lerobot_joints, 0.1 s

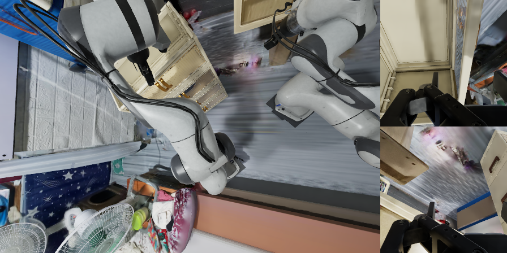R joints -6 -89 -8 -167 -5 106 -10, 241 -357 683, 46 -1 -89, -1 100 -1, 88. L joints 71 -21 -84 -65 9 63 -87, 429 136 931, 8 47 -88, -98 21 2, 72. Camera 5 21 1372, 30 25 -92, -63 -67 -39
{"right_j1.pos": -6.5, "right_j2.pos": -88.7, "right_j3.pos": -7.9, "right_j4.pos": -167.0, "right_j5.pos": -5.4, "right_j6.pos": 106.2, "right_j7.pos": -9.9, "right_grip.pos": 100, "left_j1.pos": 71.0, "left_j2.pos": -21.3, "left_j3.pos": -84.2, "left_j4.pos": -65.0, "left_j5.pos": 8.7, "left_j6.pos": 62.6, "left_j7.pos": -87.1, "left_grip.pos": 83}

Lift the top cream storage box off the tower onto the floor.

{"right_j1.pos": -6.5, "right_j2.pos": -88.7, "right_j3.pos": -7.9, "right_j4.pos": -167.0, "right_j5.pos": -5.4, "right_j6.pos": 106.2, "right_j7.pos": -9.9, "right_grip.pos": 100, "left_j1.pos": 73.2, "left_j2.pos": -22.0, "left_j3.pos": -86.2, "left_j4.pos": -64.0, "left_j5.pos": 7.3, "left_j6.pos": 62.2, "left_j7.pos": -90.3, "left_grip.pos": 82}
